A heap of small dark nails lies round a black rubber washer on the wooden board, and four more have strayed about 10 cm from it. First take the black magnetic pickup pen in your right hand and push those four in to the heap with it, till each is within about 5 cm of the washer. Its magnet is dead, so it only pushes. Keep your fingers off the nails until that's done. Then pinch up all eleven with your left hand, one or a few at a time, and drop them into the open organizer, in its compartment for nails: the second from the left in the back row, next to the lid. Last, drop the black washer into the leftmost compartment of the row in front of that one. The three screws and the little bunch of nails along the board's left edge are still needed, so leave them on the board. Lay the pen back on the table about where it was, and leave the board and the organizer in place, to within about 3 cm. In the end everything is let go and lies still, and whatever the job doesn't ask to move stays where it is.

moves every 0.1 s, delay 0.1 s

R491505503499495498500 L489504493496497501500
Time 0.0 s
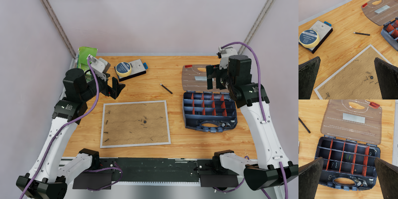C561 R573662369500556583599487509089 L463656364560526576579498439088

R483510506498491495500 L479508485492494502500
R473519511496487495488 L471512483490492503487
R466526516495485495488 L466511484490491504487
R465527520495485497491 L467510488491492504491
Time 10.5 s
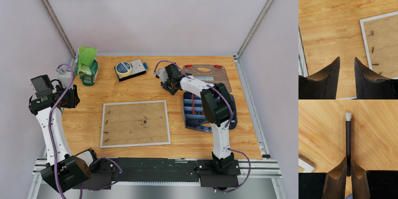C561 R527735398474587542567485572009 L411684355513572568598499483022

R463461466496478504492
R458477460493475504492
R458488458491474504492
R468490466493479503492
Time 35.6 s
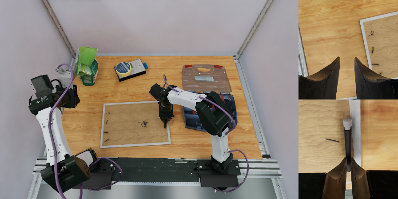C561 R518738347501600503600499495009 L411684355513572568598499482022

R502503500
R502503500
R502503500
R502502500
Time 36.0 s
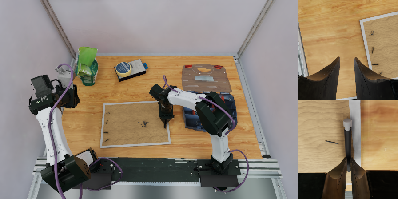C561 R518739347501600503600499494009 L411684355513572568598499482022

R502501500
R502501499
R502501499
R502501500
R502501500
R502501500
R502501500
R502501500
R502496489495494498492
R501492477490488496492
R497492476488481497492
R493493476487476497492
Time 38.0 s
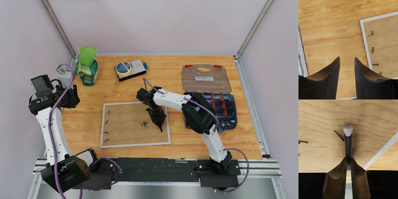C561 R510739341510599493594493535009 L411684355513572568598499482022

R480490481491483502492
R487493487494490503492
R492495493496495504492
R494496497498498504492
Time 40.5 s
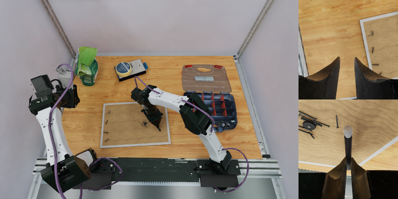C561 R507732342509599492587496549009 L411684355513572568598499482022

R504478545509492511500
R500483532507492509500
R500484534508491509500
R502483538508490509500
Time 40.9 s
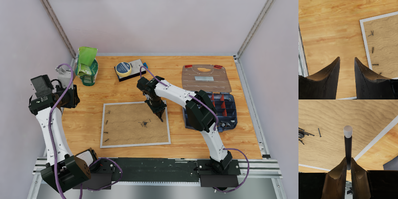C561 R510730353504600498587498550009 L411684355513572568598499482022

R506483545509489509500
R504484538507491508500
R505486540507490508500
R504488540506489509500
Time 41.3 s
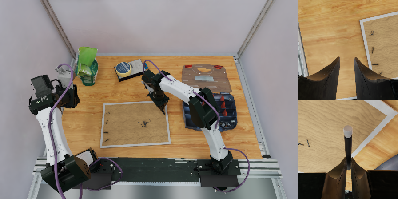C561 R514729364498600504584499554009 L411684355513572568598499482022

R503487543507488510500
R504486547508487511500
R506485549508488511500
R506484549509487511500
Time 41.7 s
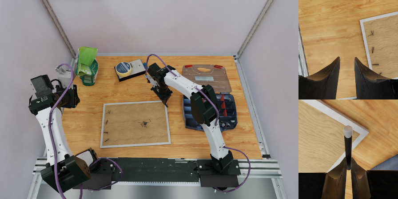C561 R518730376494599509581499559009 L411684355513572568598499482022

R500484537507489509500
R500485536508488509500
R499485538508488509500
R502486544509487510500
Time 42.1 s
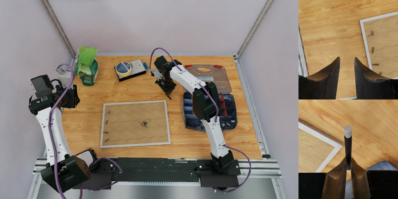C561 R523730388490598514577499564009 L411684355513572568598499482022

R500485537508489510500
R501494532507491508500
R499501526505491507500
R493499520505492507500
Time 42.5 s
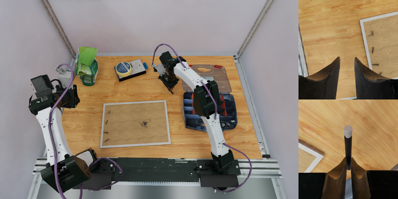C561 R527732398486597518574499567009 L411684355513572568598499482022

R491503514503493507500
R490501509503494506500
R491502507502495506500
R493504505501496505500
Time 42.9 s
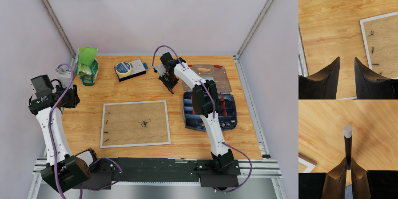C561 R527736401484597518572499570009 L411684355513572568598499482022

R496503503501498504500
R499498503501501502500
R499498503502501502500
R499501502
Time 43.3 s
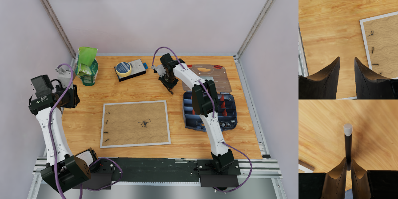C561 R527739402484597518572499570009 L411684355513572568598499482022

R498501502
R498503502
R499503501
R499502500
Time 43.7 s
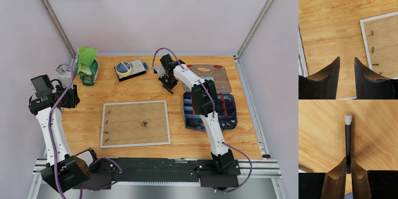C561 R526740402484597519572498569010 L411684355513572568598499482022

hold
hold
hold
hold
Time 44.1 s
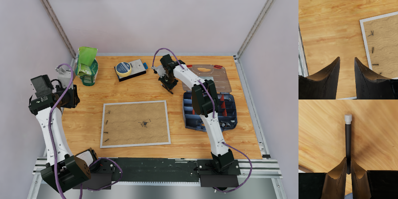C561 R526741402483597520572498569009 L411684355513572568598499482022

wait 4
R499502500500499502521
R498502501500499502521
R495488500502499506517
R487475494502497510500
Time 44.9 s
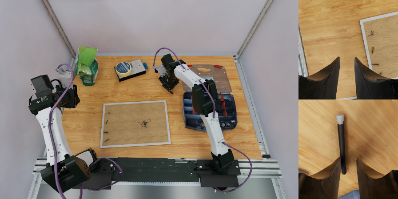C561 R528740404485596522573496568029 L411684355513572568598499482022

R488460492505498512500 L504504492496501501500
R488446489506499513500 L508508483493502502500
R489438492508499513500 L510510478491502502500
R491426496512500514500 L514513479490506504500
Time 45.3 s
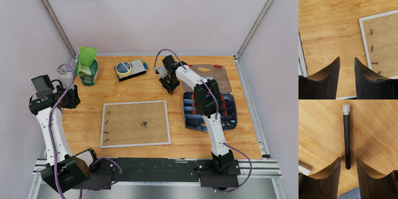C561 R528739400482596521574499568030 L412684354514573567598498482022

R493421497515500515500 L517517482490509506500
R497422493515501515500 L519521485489511507500
R502426489516501515500 L519526487489512508500
R505430487516501515500 L517528488488513508500
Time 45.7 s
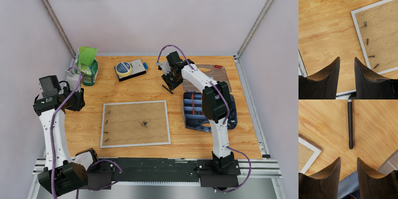C561 R530724397476593529575499566030 L419686351517577561596501471022

R507435483515501515500 L515528490488513508500
R508436483516501515500 L514524497492513509500
R508437482516500515500 L514522504495513510500
R509439480516500514500 L514519509498513511500
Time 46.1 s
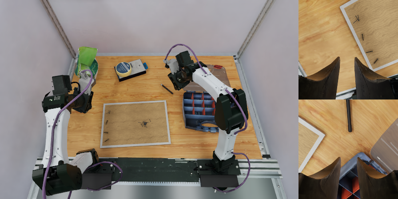C561 R536712390471588539578498563030 L426691350521582553590505457022

R510440479517499514500 L514517510499513511500
R511443477517499514500 L515518509499513511500
R512446476517498513500 L516520506497513511500
R513450474517497513500 L518522503496513511500
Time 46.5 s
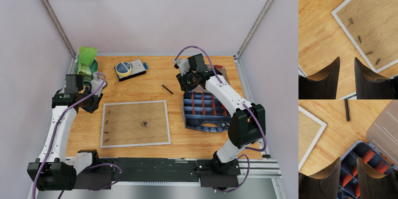C561 R543702382466581548580498560030 L433695352523584549582511443022

R514455473518496512500 L518522501495513511500
R515460471518495511500 L518522500495513511500
R516464470518495511500 L518519501496513510500
R516468469519495511500 L519517503497514510500
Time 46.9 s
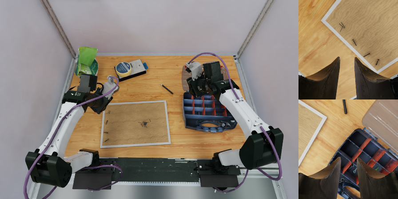C561 R551694372463573558583498556030 L441699352524588541570514430022

R516471469518496511500 L519514504498514510500
R513478466515495510500 L520515504497514510500
R510482466512494509500 L520515504497514510500
R508488465509494508500 L521514505497514510500
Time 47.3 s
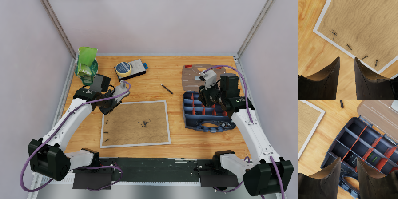C561 R560692361460563566585498552030 L449704351523591533557515419022

R508490461508494509500 L519512502497514510500
R509492457508494510500 L518511500497513511500
R508492457509494510500 L514510498496512510500
R507487457512493511500 L510511494494512511500
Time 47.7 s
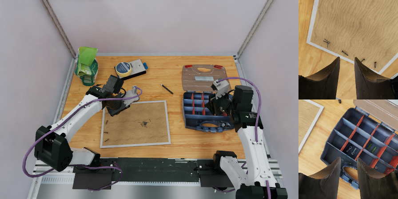C561 R568692351460556572588501548030 L457709350521595524543514411022

R505482458515492512500 L506511489491512512500
R501481463515491511500 L502510487491511512500
R496484480513490507500 L510513489491515513500
R490488498510488503500 L517515492491518514500
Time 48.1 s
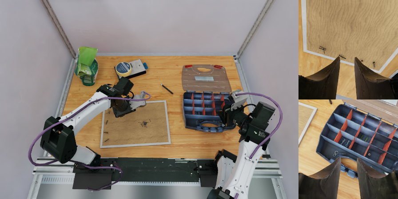C561 R579689341465546582592502539030 L462713348516598515530510405022

R485488504509487501500 L525518495491521515500
R488489504507490501500 L528520496491523515500
R488488502508491500500 L527519496492523515500
R488487501508491500500 L524518496492523515500
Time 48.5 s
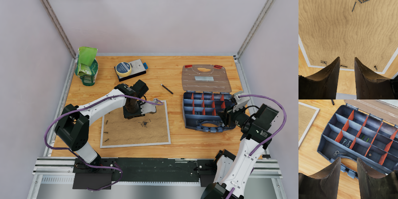C561 R579689341461544581591503542030 L472719347508600505509504401022

R488487501508492500500 L513511497494517512500
R488487501508492500500 L504514498497511509500
R488487501507492500500 L497515499499506506500
R488488500507492501500 L497517501500503505500
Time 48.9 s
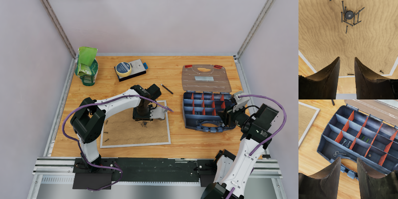C561 R579689341461544581591503542030 L481724346502600500492500400022

R488488500507492501500 L498521501500502505500
R488487500507492501500 L497522500499502505500
R488488500507493501500 L496520498499502505500
R489488500507493501500 L495517497499502505500
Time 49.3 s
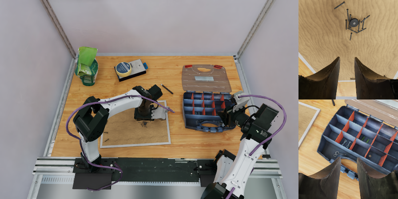C561 R579689341460543581590503543030 L482728348502600501491501400022

R489488500507493501500 L493514497499502505500
R489488500507493500500 L495513496498503504500
R488488500507493500500 L496512495498503502500
R489488500507493500500 L497512494497504501500
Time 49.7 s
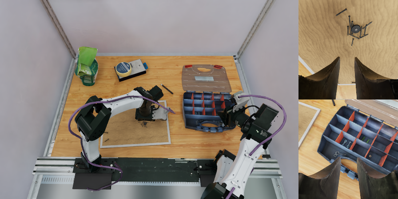C561 R579689341460543581590503543030 L484730349503600501491502400022

R489488500507493500500 L496511493497504502500
R489488500507493500500 L496510493497503502500
R489488500507493500500 L494509492497502503500
R489488500507493500500 L493509491496502503500
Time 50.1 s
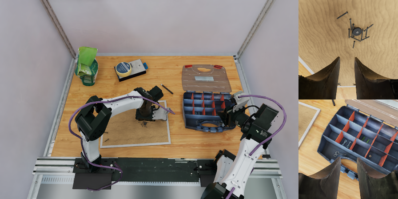C561 R579689341460543581590503543030 L484731349504600502489503401022

R489488500507493500500 L493509491496502504500
R490488500506494500500 L493508491496502504500
R491490500505495500500 L493508491496502504500
R494493500503496500500 L493508491496502504500
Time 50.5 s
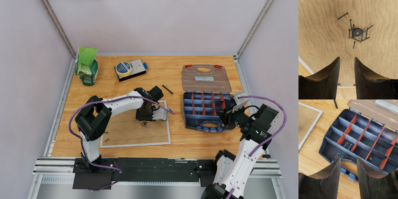C561 R577688341458541581589501546030 L484731349505600502489503401022

R497494501502497500500 L492508491496502504500
R498495501 L492508491496501504500
R498495501 L492508491496501504500
R498495500 L492508491496501504500
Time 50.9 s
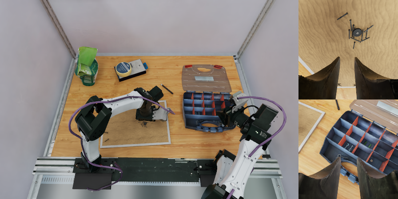C561 R576687341456540580588500548030 L484731349505600502489503401022

R499495500 L492508491496501504500
R499495500 L492508491496501504500
R499496500 L493508492496501503500
R499496500 L495506494497501502500
R499496500 L497502496
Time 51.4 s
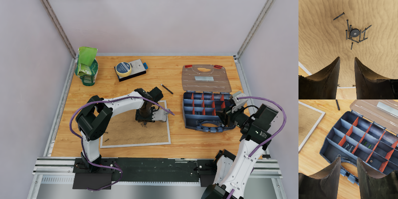C561 R576687341456539580587500548030 L484732348503600500488501401022

R499496500 L498500497
R499496500 L498500498
R499496500 L498500498
R499496500 L498500498
R499496500 L498500498
R499496500 L498500498
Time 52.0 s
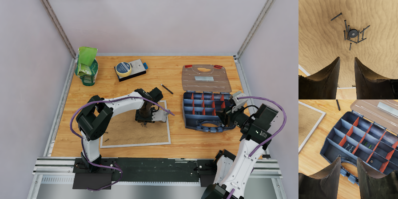C561 R576687341455539580587500549030 L483733348503600500488500401022

R499496500 L498500498
R499496500 L499499499
R499496500
R500496500
R500496500 L501502498500498501500
R499496500 L503506497500496501500
R499498500 L504509497500496501500
R499498499 L506512499500496501500
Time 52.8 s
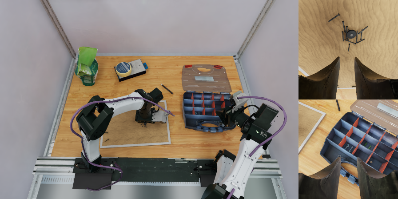C561 R576687341455539580587500549030 L484734347502600499488499401022

R499498499 L505509501501498500500
R499498499 L504506503501501499500
R499498499 L504505503
R499498499 L503507503
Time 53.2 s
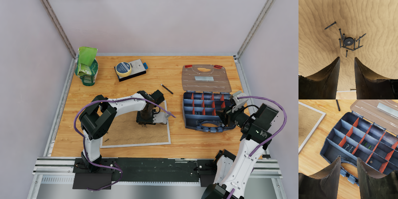C561 R576687341455539580587500549030 L484736346501600498488498401022

L502510502
L502509502
L501509501
L501508501
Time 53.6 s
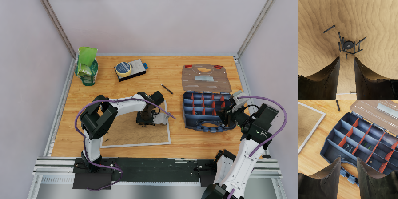C561 R576686341455539580587500549030 L484738346501600498487498401022

L500508500
L500508500
L499508499
L499508499
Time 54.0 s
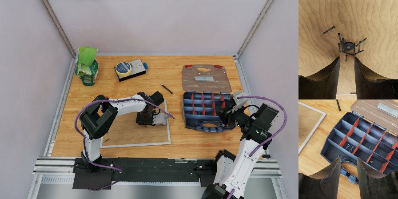C561 R576686341455539580587500549030 L484739346502600498487499401022

L499508499
L499508499
L499508499
L499508499
L499508499
L499506499500500500495
L499505499500500500495
L499505499500500500492
L499505500500500500492
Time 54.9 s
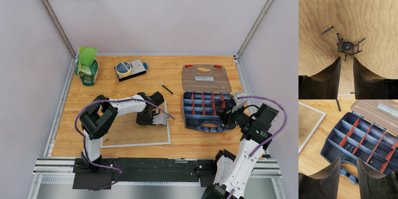C561 R576686341455539580587500549030 L484739346501600498487498401018

L499505500500500500492
L499505501501500500494
L500505501501499500495
L500505502501499500495
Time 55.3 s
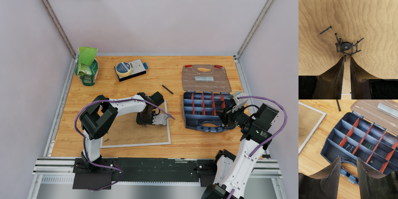C561 R576686341455539580587500549030 L484739345501600497487498401007

L500505503501499499495
L501504504
L501505504
L502505504
L500486504501494498506
L497467505500489497500
L512456512503486490500
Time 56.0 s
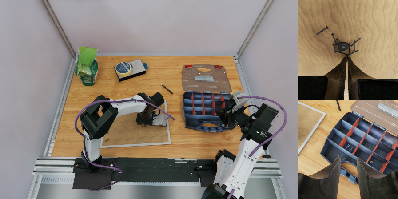C561 R576686341455539580587500549030 L484739344500600496486497401001

L528445521506484483500
L543451526509486479500
L549463525509488479500
L548477523508490481500
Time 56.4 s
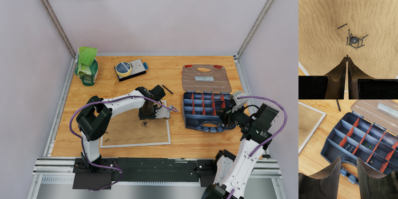C561 R576686341455539580587500549030 L490728348512599501496501400001

L551481523507490480500
L555480526507489478500
L555481525506489479500
L556479525506488478500
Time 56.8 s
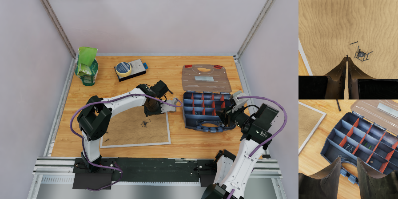C561 R576686341455539580587500549030 L501725353525596506505505400001

L557477526506487478500
L555476526506488478500
L557473528507487477500
L557472530508487476500
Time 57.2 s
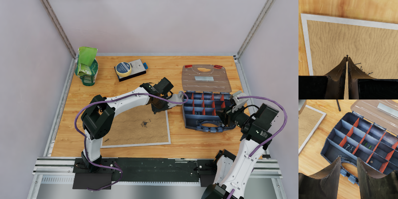C561 R576686341455539580587500549030 L513723358538592512515507401001

L555472529508487477500
L556470531508486477500
L557468533509485476500
L553468533509486477500
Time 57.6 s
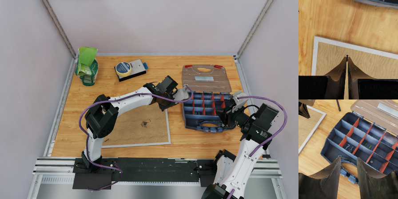C561 R576686341455539580587500549030 L525720362550585520526508404001

L553467534510486477500
L554465535510485476500
L553464534510485476500
L554462534510485475500
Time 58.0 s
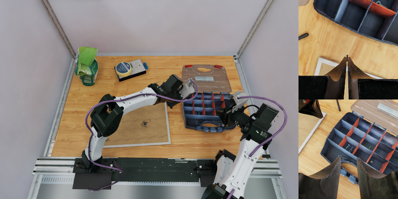C561 R576686341455539580587500549030 L537717368559576528536507407001

L555460534510485474500
L552459534510485475500
L553458535510485474500
L553457534510484473500
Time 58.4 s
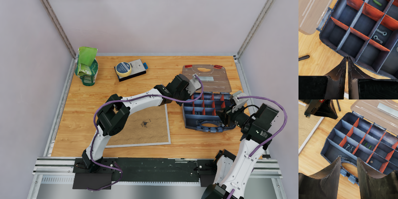C561 R576686341455539580587500549030 L549715373567565537545504411001

L549458533509485474500
L541473528507487480500
L531486523504489486500
L523490520503490490500
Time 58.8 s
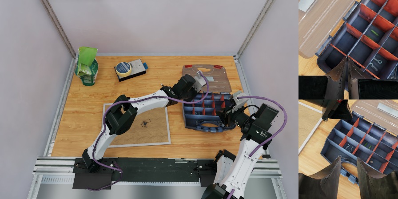C561 R576686341455539580587500549030 L560714377571555544553500415001

L523486520505492489500
L524478521507493487500
L526471522509494484500
L525467522510494484500
